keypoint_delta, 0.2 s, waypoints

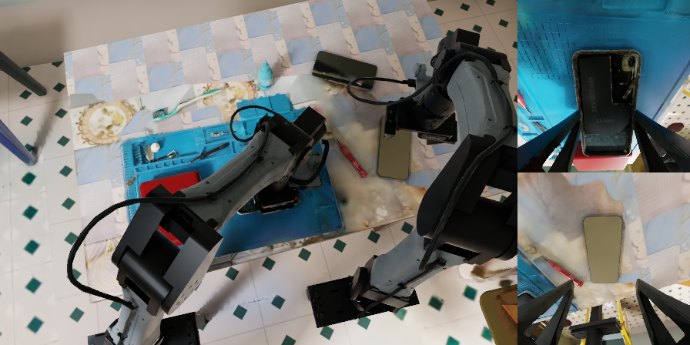R 309 714 309, -1 100 -1, 99 0 -17, 86. L 15 760 201, -11 99 -5, 25 -2 -97, 70. Camera 798, 0 95 31, 100 0 0

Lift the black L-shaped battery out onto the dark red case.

R500499501496501502505501498 L466512496564500532572497512
